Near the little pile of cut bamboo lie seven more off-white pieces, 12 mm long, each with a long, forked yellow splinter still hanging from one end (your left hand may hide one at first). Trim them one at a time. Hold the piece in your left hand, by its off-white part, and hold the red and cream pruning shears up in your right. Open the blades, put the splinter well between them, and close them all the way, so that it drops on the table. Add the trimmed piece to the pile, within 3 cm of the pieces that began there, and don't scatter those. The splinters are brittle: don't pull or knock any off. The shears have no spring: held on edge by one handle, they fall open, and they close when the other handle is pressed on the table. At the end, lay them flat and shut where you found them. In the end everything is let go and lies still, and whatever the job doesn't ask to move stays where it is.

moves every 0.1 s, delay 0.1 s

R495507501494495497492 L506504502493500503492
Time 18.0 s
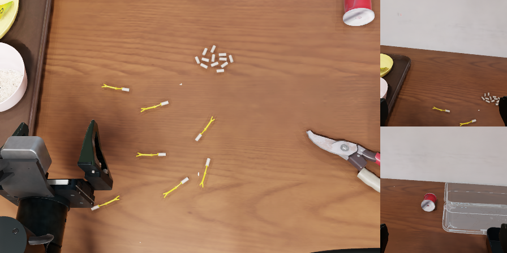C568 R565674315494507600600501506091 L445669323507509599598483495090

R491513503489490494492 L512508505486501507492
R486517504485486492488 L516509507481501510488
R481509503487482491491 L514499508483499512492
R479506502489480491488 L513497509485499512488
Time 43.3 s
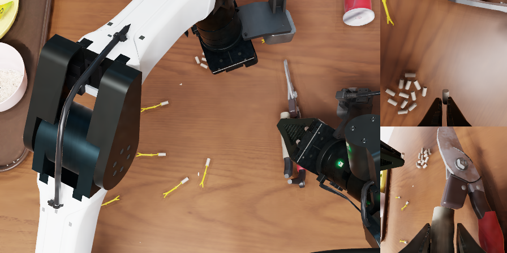C568 R515712331440546566552585488020 L498709355513599499539494408004

R490468501492510523490 L470510500497471507500
R489468500492509524490 L478517500497471508500
R490469500492509523490 L486522502498471507500
R491469501492509523490 L492524502499471507500
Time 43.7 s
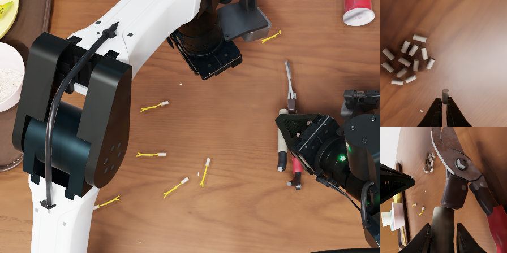C568 R513708331439543567534590473020 L491712356506600499562495421004

R491468500492509523490 L494527500498471508500
R491469500492508522490 L495526499497478507500
R491469500493508521490 L496527498496486505500
R492472500497505516490 L498527496496493504500
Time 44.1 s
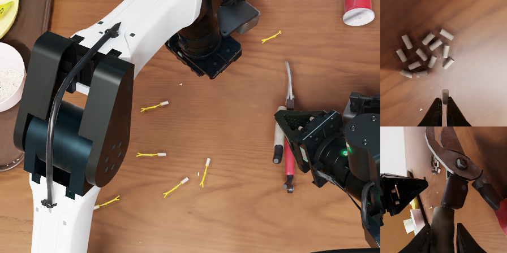C568 R512705331438540568515590460020 L489715358502600501578499437004

R493476500500503512490 L499525496496496503500
R495479500504500506490 L499522495496497503500
R495481500508498502490 L499521495496498503500
R495482500510497499490 L499520495496499503500
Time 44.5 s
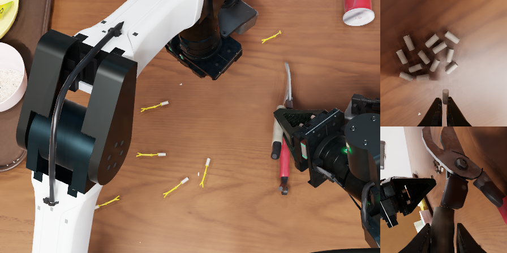C568 R511704331438540568510589456020 L489716358502600502579499439004

R496483500511496497490 L499520495496499503500
R496484500511496497490 L499520495496499503507
R496485500511496497490 L500516495497499502507
R496485500509497498490 L501502499500500500500
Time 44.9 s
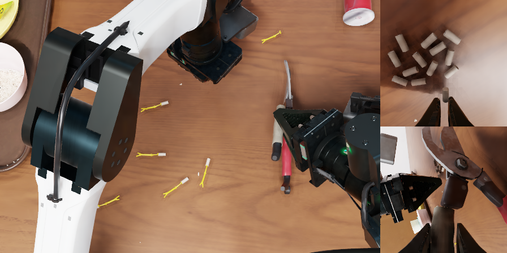C568 R512704331438540568515591461020 L489720357500600499580499440010

R496485499508498500490 L502488503503500499500
R496485499507498501490 L502475504503497498500
R496485500506499501490 L502464504503493498500
R496485500506499501490 L504457493505491498500
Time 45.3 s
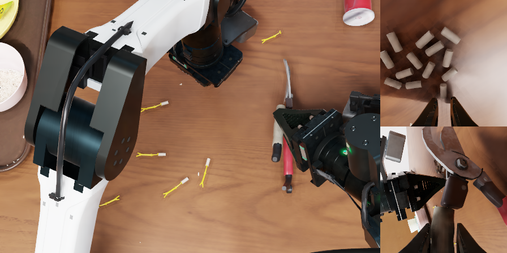C568 R512704331438539568517591463020 L488721355499600495581498442010

R496485500506499502490 L508452487508489496500
R497486500505499502490 L507453478508490496500
R498490501503500501490 L506465470506490497511
R499495501 L504476466504489497511
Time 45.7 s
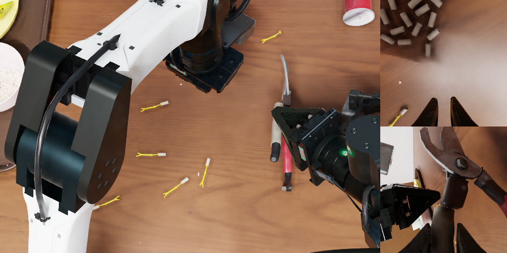C568 R511701331437536569517593467020 L489711349500600499586499448013

L504481462503489498505
L505486462504488497500
L505489466504488497500
L503492469503489497500
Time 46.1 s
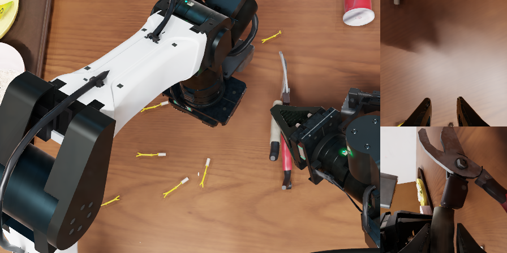C568 R511700331437535569517593468020 L490709334501600500591499458020

L502492479503491497500
L502497488504491497500
L503500496504491497500
L502502497503491497500
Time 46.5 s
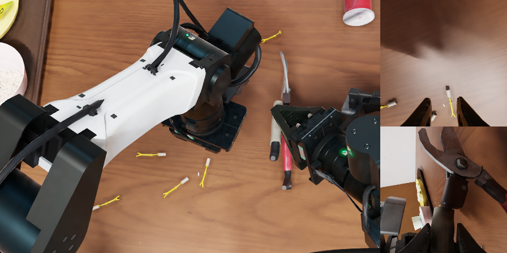C568 R511701331437536569517593467020 L490712328502600501594499466020

L501501498503492498500
L501499499502494498500
L501499500502494498500
L501500502503494498500
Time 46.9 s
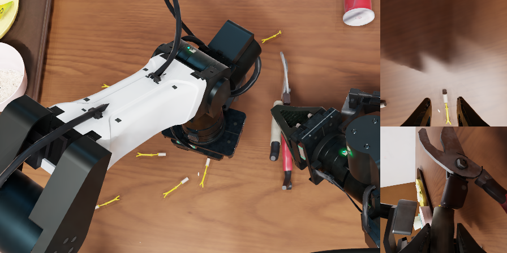C568 R511701331437536569517593467020 L490715327502600502596498472020

L501501501502493498500
L501502501502493498500
L501500501501495498500
L500498500501497499500
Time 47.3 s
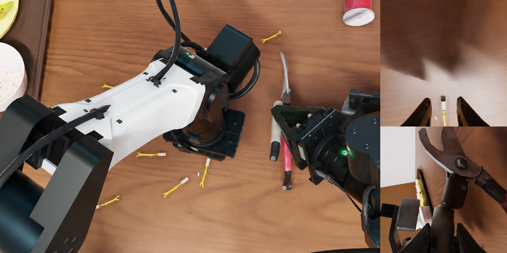C568 R511701331437536569517593467020 L490716327504600504598497478020

L501497501
L501497501
L501496501
L501496501
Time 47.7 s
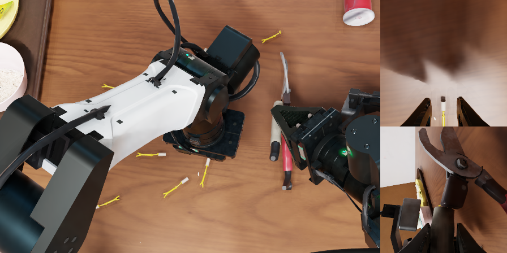C568 R511701331437536569517593467020 L490716327504600504598497480020

L501496501
L501497501
L501497501
L501497501
L501497501
L501497501
L500497501
L500498501
L500499500
hold
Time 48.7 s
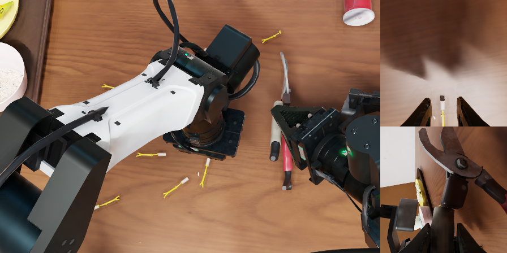C568 R511701331437536569517593467020 L491716328504600505598497480020

hold
L499504497498500501500
L499508494497500502500
L499509494497500502500
L498511492496500502500
L497513492495499503500
L497515491495499503500
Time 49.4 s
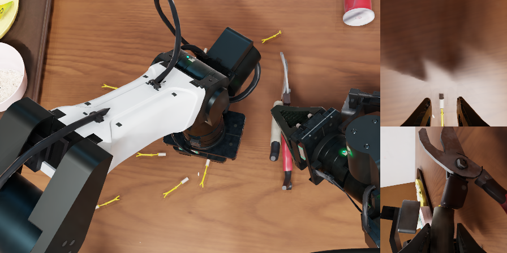C568 R511701331437536569517593467020 L491716326504600504598497479020

L498514493495499503500
L497515493495499503500
L496515494495500503500
L496516493495500504500
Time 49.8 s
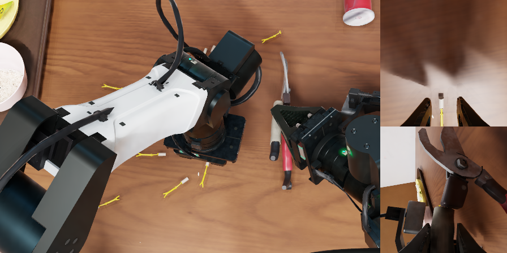C568 R511701331437536569517593467020 L490718326503600502598498480020

L496517492494500504500
L496516493495500503500
L496513494496500503500
L497511495496500502500
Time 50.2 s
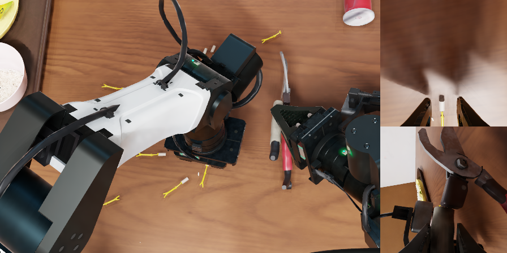C568 R511701331437536569517593467020 L490719325501600501598499480020

L497510496496500502500
L497510496496499502500
L497510497497500502500
L498508497497500502500
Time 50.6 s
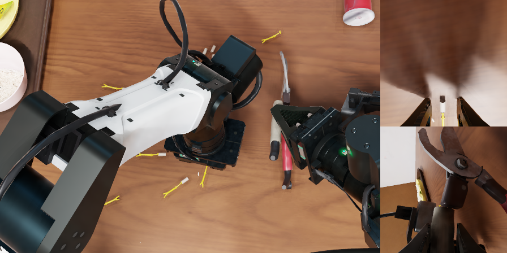C568 R511701331437536569517593467020 L489721324500600499598500480020

L499504499
L499503500
L499503499
L499503499499500501485
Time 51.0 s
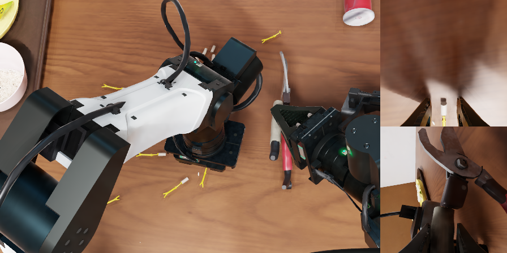C568 R511701331437536569517593467020 L489721324500600499598500480020

L499503500499500501485
L499503500499500501495
L498503500
L498503500
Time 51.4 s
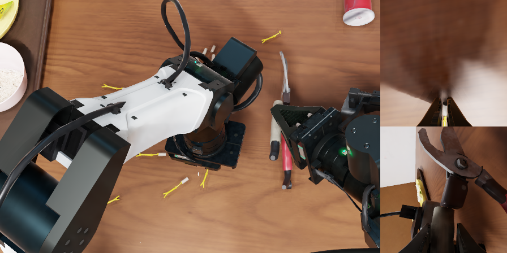C568 R511701331437536569517593467020 L490721324501600498598499480004

L498502500
L498495500
L498488500
L500480502
L504473507503499499500
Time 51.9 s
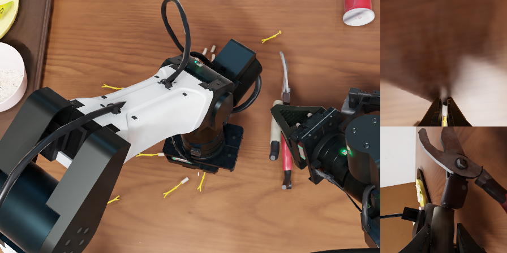C568 R511701331437536569517593467020 L488721321497600494598502480004

L507466512506491497500
L507462512507482496500
L509462519509476496500
L510465526509472495500
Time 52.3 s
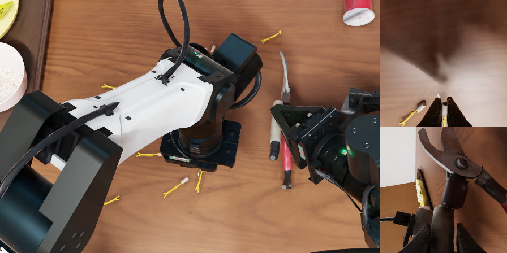C568 R511701331437536569517593467020 L488715322497600493600503491004

L511472531508471495500
L509477532507470496500
L508484533505469496500
L506490531503469497500
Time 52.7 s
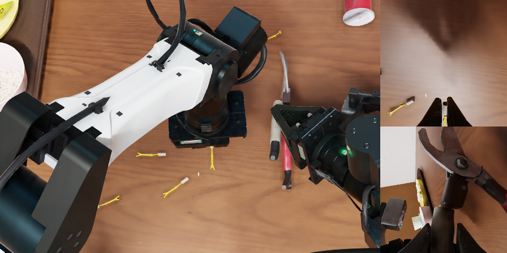C568 R511701331437536569517593467020 L491709330501600499598500518004

L506492530503469497500
L506491530503469496500
L506490531503469496500
L506490531503469496500
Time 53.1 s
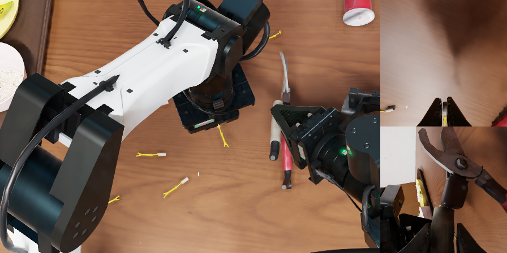C568 R511701331437536569517593467020 L492710339501600500589499545004

L506490531503469496500
L506490530502469496500
L506491530502469496500
L506491531502469495500
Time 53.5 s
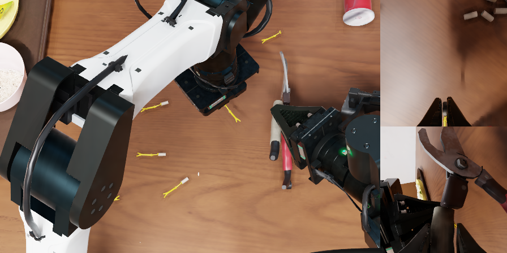C568 R511701331437536569517593467020 L493709348502600502572497569004

L506491530502469495500
L506490530502468495500
L507490530502468495500
L508491529502469495500
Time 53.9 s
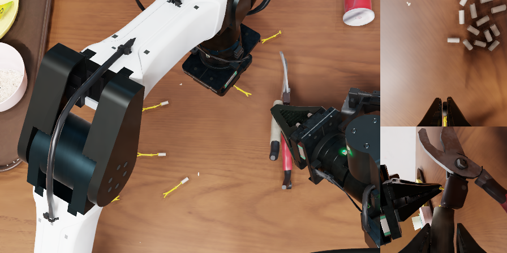C568 R511701331437536569517593467020 L495709356503600504549495587004

L509492527502470495500
L510493524501472495500
L509492519501477495500
L509492515501480495500
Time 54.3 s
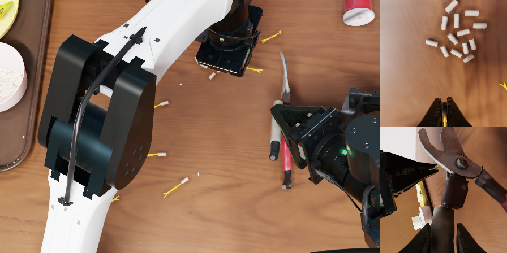C568 R511701331437536569517593467020 L498710362505600505525494597004

L509492511501483496500
L510493509501485496500
L511493508501487496500
L511493506501491497500
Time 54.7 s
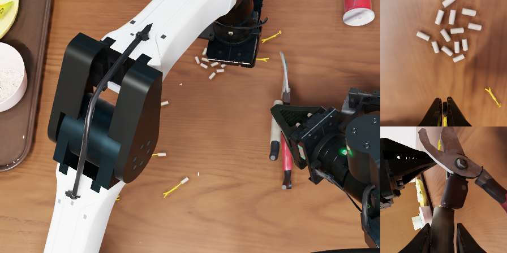C568 R511701331437536569517593467020 L499710364505600506511494599004

L512493504502494497500
L512493503502497497500
L510493502501498498500
L508492503
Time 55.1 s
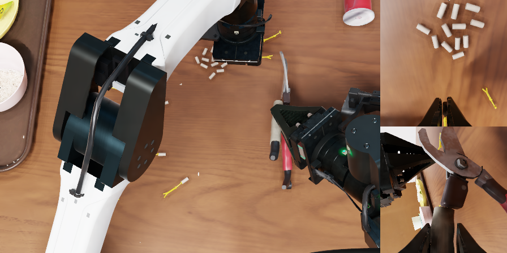C568 R511701331437536569517593467020 L500711364505600506506494600004

L506492504502499498500
L506491503502500498500
L506491502502500498500
L505491502502500498500
